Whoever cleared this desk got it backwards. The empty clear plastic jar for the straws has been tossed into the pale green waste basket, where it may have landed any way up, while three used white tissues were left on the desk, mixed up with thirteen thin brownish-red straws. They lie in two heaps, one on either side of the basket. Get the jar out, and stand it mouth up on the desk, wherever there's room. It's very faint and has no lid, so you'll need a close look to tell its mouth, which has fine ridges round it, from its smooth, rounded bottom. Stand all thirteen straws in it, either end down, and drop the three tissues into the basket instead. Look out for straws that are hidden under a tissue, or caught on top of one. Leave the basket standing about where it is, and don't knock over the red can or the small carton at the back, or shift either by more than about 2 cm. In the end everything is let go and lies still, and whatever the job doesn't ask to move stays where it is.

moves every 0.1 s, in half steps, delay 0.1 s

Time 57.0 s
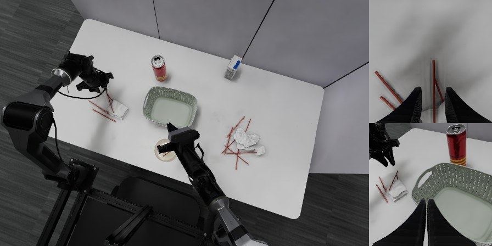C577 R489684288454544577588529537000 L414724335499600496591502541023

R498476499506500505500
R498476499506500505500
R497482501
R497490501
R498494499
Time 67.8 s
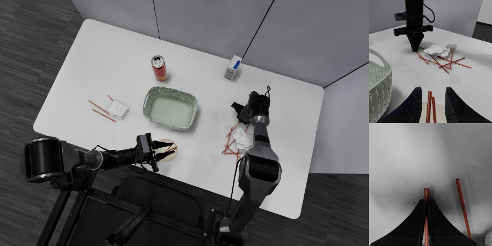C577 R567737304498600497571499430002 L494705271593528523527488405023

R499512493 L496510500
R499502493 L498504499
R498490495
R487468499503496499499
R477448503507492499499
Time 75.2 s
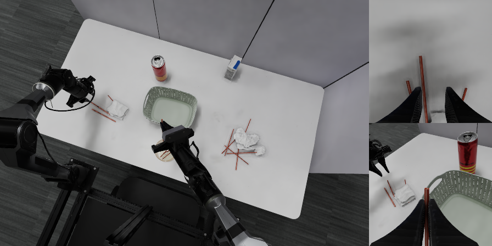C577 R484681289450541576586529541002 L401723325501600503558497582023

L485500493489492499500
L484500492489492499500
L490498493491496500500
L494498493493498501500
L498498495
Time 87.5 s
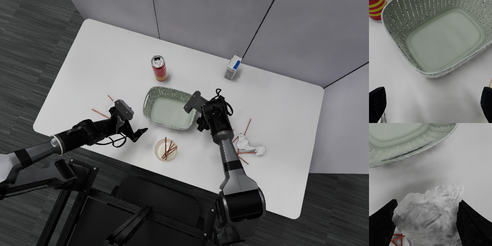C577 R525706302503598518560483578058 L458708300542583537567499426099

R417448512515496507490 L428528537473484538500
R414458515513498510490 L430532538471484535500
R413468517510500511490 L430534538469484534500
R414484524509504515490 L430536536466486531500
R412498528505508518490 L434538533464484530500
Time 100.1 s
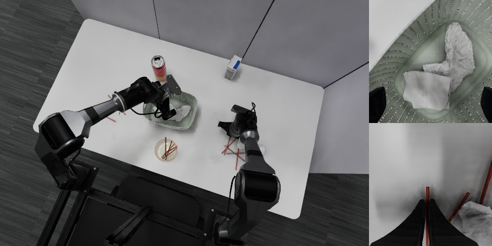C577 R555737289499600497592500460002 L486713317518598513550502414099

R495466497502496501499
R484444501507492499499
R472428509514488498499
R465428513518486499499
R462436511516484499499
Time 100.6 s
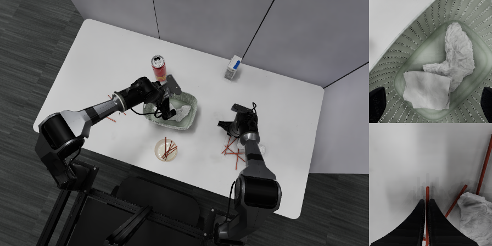C577 R554732289499600500592500461002 L486713317518598513550502414099

R472456507512488499499
R475462506511488501499
R478464505511490501499
R477464507511490501499
R476466509511490501499
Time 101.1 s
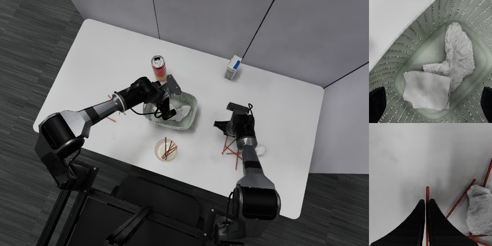C577 R549725290500600506595502468002 L486713317518598513550502414099

R478468510511490501499
R478468510511492501499
R480468510513492500499
R480468510513492500499
R484474510511494501499
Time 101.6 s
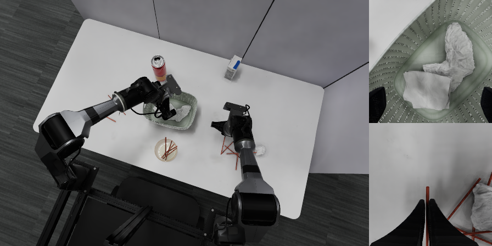C577 R547722290500600509596503472002 L486713317518598513550502414099

R489478510509496500499
R491480509506496501499
R493480510506496501499
R494480508506496501499
R494482508506496501499
R494484508506498501499
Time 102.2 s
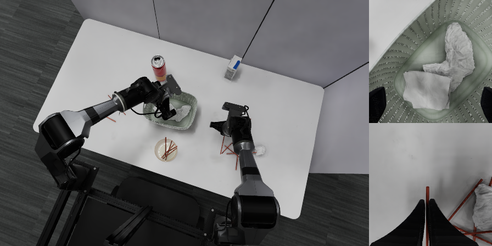C577 R546721290500599511596503474002 L486713317518598513550502414099

R495488506
R496492505
R497496505
R498498504
R500498504
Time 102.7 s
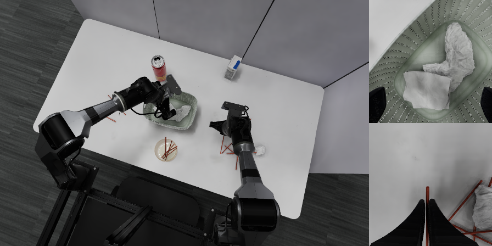C577 R545719291500599513597504475002 L486713317518598513550502414099

hold
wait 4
R494494499503498499499 L500484500
R488488501504496500499 L499470502
R476474500511490501499 L478458501503510503500
R468466498513486500499 L455452497503520508500
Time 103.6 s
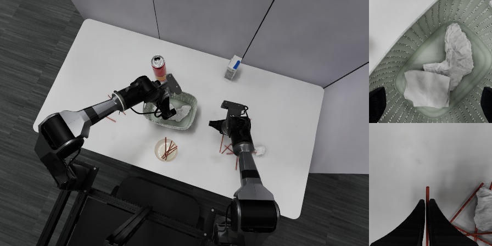C577 R544718292499599516597504476002 L486712317518598512550502414099

R454454494518482499499 L430468494502530510500
R447446491521480498499 L411488492500534513500
R442442487524478500499 L405510487500536515460
R442442487526476501499 L407518481497538516460
R440446486528476502499 L409520478498538514460
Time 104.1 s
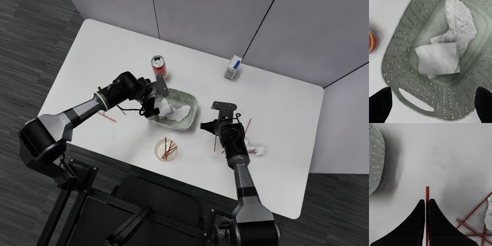C577 R535707293496595530599507488002 L475705316514598512532506406086

R438448487528476502499 L411522479497538512460
R433452489529478504499 L412526481497536512470
R430454490532478506499 L415528483498536510487
R426460492533478509499 L416532486498536510500
R424462493535478510499 L417534488498536508500
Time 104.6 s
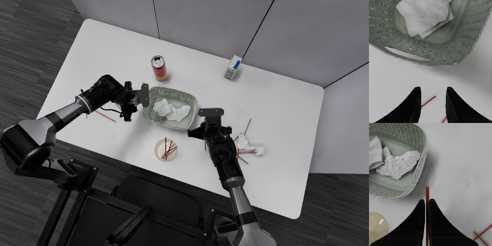C577 R520693291486585550599511508002 L455709311507600506503506400025

R420466496535480514499 L419538489498536508500
R420468496536482517499 L421540490498536508500
R418472497536484521499 L421542490497534507500
R419476498536486523499 L424540489497532507500
R444484498525492518499 L446530493500524504500
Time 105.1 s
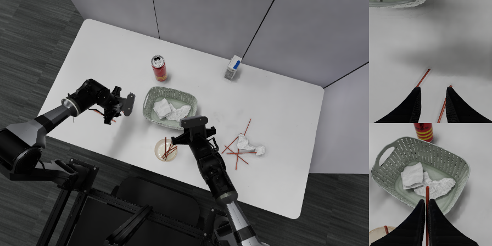C577 R503686291470568567595517526002 L438715308502600502478502403025

R453488498520494518499 L452526493500520504500
R456490495517494516499 L456524495500518504500
R456494495517492515499 L455526492498518504500
R467498496512494512499 L463522494498514504500
R474502495510496511499 L469518495498512504500
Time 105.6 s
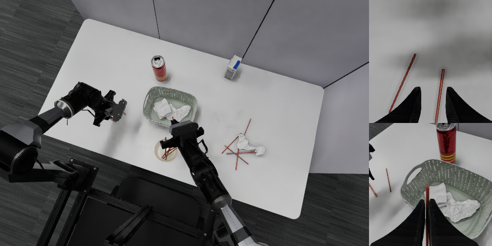C577 R493682290459552575591523534002 L430720306501600500464500407025

R478506494507496510499 L474516495501510503500
R479510493506496507499 L474516495501510503500
R479512493504496506499 L475516493499508502500
R481514493503496503499 L478514494498508504500
R483514494503496503499 L478512494498506504500
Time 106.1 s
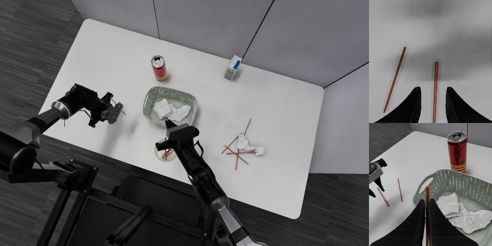C577 R488679290453544577588528537002 L426722305500600500458500409025

R484512492505496504499 L478514494498508504500
R487514494 L481512493
R494516495 L486510496
R497518497 L491508496
R499520497 L492506498
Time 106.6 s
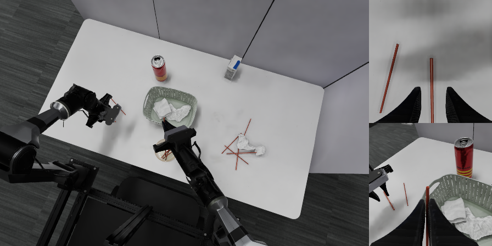C577 R486678289451539578587529540002 L424722304499600499455499411025

R499520497 L493508497
R499520497 L493506497
R499516497 L495506497
R498510499 L496504498
hold
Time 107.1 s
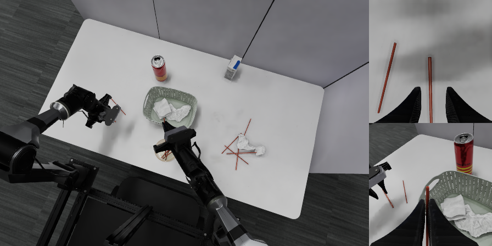C577 R486681289451541577587529540002 L423723304499600499455498411025

hold
hold
hold
R497514497 L502512501
R496528494 L505524504
R492552488500496500499 L507544503500498500500
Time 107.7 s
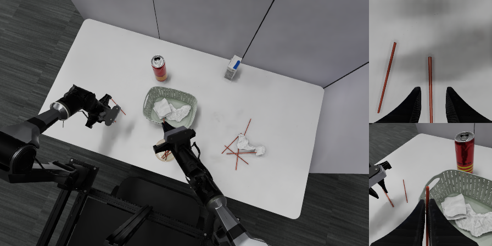C577 R486682288451541577587530540002 L423724304499600500455499411025

R491568482 L510560502
R492574474500494500499 L508562502
R492574470503492499499 L508558502
R497568468502494501499 L505548498
R497564463504494502499 L503542497
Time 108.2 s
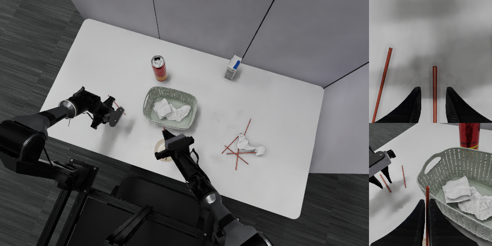C577 R485697283449542575586530542002 L424734305499600500455499411025

R499550464504494502499 L503532497
R501540470504494500499 L503524497
R501526478 L503516495497498501490
R500516485 L503510495497498501490
R500508491500498500523 L502510492497500501488
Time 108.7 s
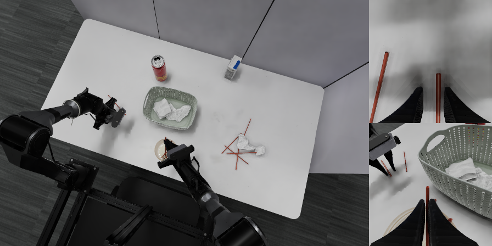C577 R485706277446541574584530545002 L424738306499600501455501411018

R502502496500498500523 L502510492497500501493
R501502498500500500516 L500510491495500502494
L499510488
R505488494 L501510489495500502495
R509476491 L500510491
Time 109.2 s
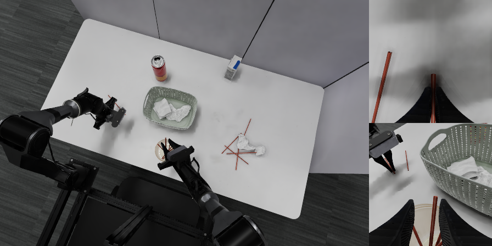C577 R485707276446540574584530546024 L424738306500600502455502410002

R519460487498498490500 L500510491
R530450483497498479500 L500510491
R536468494494494464500 L500498491
R536486508494492455500 L500488491
R537504519491492452493 L510466493501494498499
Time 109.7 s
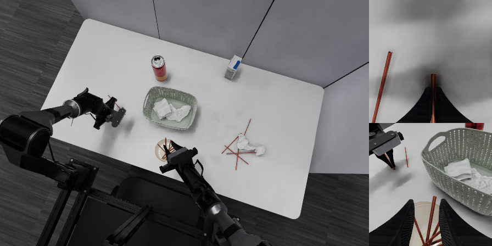C577 R488701274449548571586522547024 L424738306500600502455501411002

R537510519490488449493 L519444498506490496499
R538508518490486451500 L536426503518482489499
R541504517489486453500 L547420508525474483499
R545502512489482453500 L557420506528470478499
R550502510489482453500 L558424503526468472499
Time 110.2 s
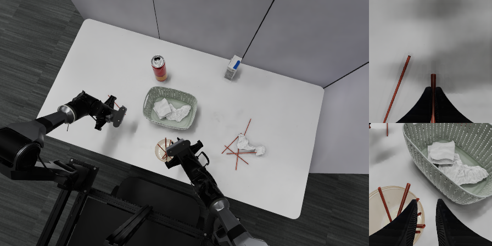C577 R495704277462568563585499553018 L430728306504599510464511407002

R557506506486478454500 L559426496526466468499
R560508503485480456500 L559424496525466465499
R562512500483478457500 L561424493523466460499
R564516499482476459500 L559422492519468458499
R570518497480472458500 L560424490516470455499
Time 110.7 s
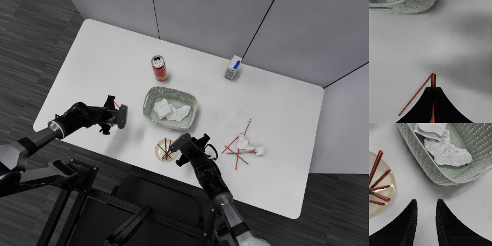C577 R506706277476582551573481566018 L440714304519594527488529405002

R571520493479470459500 L562426489515470454499
R573522490478470461500 L565428488510472450499
R574522488477468465500 L565430488508472449499
R577524485476466467500 L567432489505474447499
R580524484475464469500 L569432488501474445499
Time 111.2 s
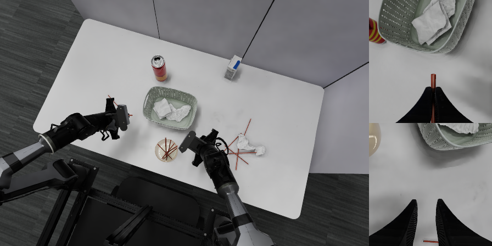C577 R518711276488592537555475580018 L450703302536585538512536407002

R580526480473464472500 L570434486498478446499
R580528475472462474500 L573434485495480445499
R580528471472460478500 L576438484492482446499
R580530469471460482500 L576438482488482444499
R575528466471460487500 L579442481486484445499
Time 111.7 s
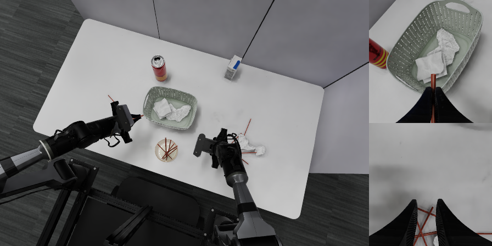C577 R534718272498598518526483595018 L465693298557570542537525410002

R571526465470462488500 L580446480481486445499
R560520466475466493500 L583454477478488448499
R549514470478472496500 L581458478477490450499
R532506478484480497500 L559464487484492462499
R521502483487486499500 L553464489485494465499
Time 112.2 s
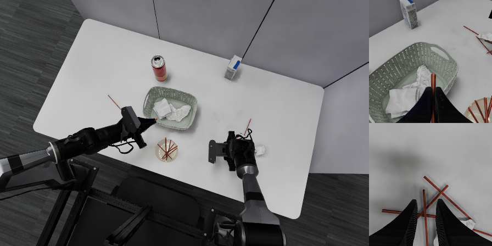C577 R546723266501600504505496600018 L478688293572557540547502412002

R517500488492490498500 L550466488487498470499
R515500487492492498500 L549468485487500470499
R514500489494494499500 L540468490491500476499
R511498490494496499500 L535468492494500480499
R509498491494498499500 L532468493496500480499
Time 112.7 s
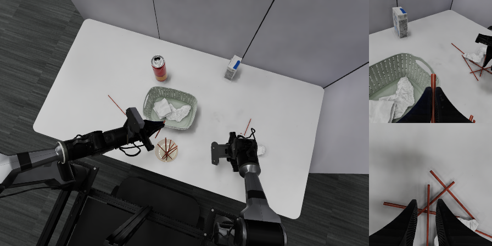C577 R548723265501600501499499600018 L487686290579549536549484414002

R506498492494500499500 L529470494496500480499
R506498492494500499500 L528470496493498481499
R506496492 L524470496494498484499
R505496494 L524472496494498484499
R503498497 L524470496495498482499
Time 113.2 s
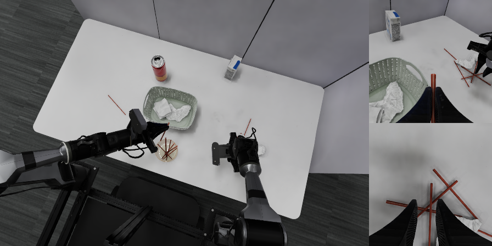C577 R549723264501600499498501600018 L490685288582545534548478415002

L521472498496498485499
L515474500497498488499
L512474503499498488499
L511476505500498491499
L509476504500498491499
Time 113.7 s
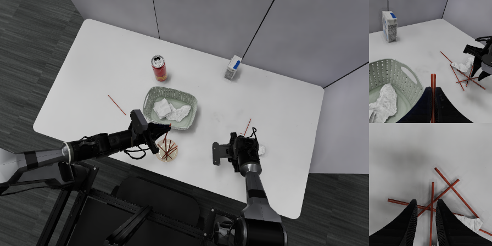C577 R549723264501600498498502600018 L492684287584544533547475416002

L509476504502498492499
L507480503502498492499
L505486503
L502492501
hold
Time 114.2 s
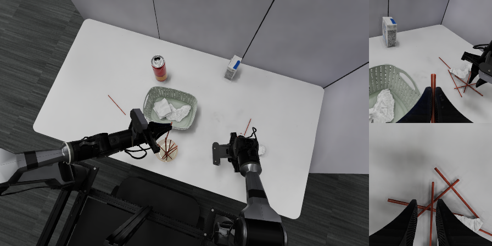C577 R549723264501600498498502600018 L493682287585540534547472416002

hold
hold
R501512503 L502512496
R500522504500502500500 L501526494500502500499
R501542507502504501500 L498552486499504502499
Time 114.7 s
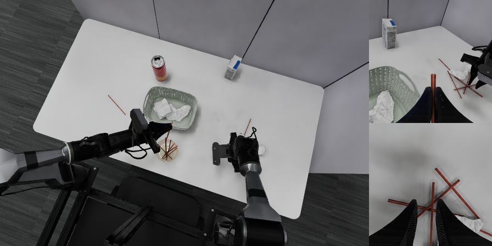C577 R549724264501600497498503600018 L494681287585539535547473416002

R502556510502506501500 L492578479498506504499
R504560506502506501500 L487590472498506504499
R501556503 L484590468499506502499
R500546500 L478582466499506502499
R498538499 L474574466500506500499
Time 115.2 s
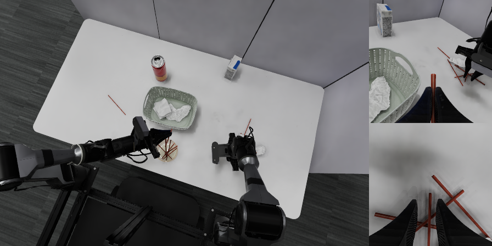C577 R550734265501600496499504600018 L492695283586540532544472415002

R499528497 L473560472
R499520497 L473550477500504500499
R499514497503504499493 L479536484
R499510497503504499493 L482528487
R500510496500504500494 L487518490498502504523
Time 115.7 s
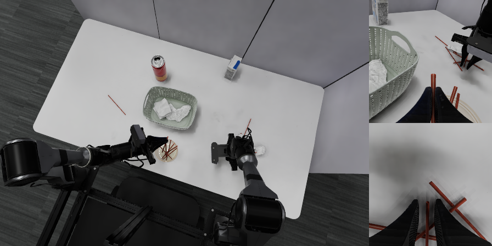C577 R550737265501600497500503600013 L488705279587538530542472414002

R500510491 L491514491498502504523
R498510490 L492512494498502504516
R498510490 L492512494
R499510488498502499493 L485498493
R499510488498500499493 L479484493
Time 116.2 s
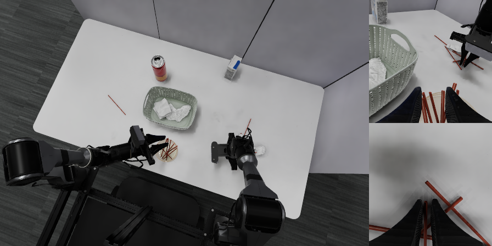C577 R550737266501600499500501600007 L488705278588538530542472413023

R498510486 L467470496505502513500
R500510487 L456462500510504522500
R499498488 L456486510516506536500
R498486490 L462510520522508543500
R497464497502506501499 L470526528524512548500
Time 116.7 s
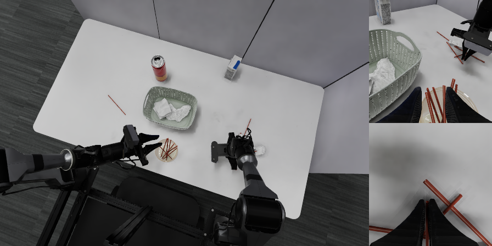C577 R550737267501600500501500600002 L482700278583546530542482411023

R496442505506512501499 L472528531524514548500
R492424523519524502499 L471526530524516548500
R489414539528532502499 L467526529522518548500
R484412548534536503499 L463522527520520547500
R482412549537538506499 L459520527518520548500
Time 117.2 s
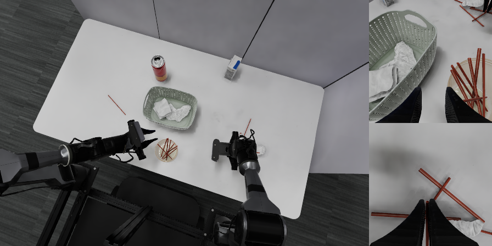C577 R550728268502600507513493599002 L477705284569566531534508406023

R480410548538538509499 L455518530518522548500
R480410548539538511499 L452516533518524548500
R473410549542538515499 L450516532513526548500
R468412551543538517499 L449518529509524546500
R460414552543536522499 L446520530507526547500
